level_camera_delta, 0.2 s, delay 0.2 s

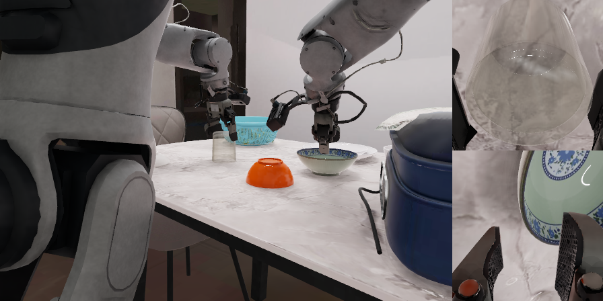R 232 135 783, 19 85 49, 30 -53 79, 33. L -5 148 1013, 15 98 14, 70 0 -71, 72. Camera 222, 0 18 98, 100 0 0

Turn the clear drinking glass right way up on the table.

R482487509494505520518 L498474499500500500480
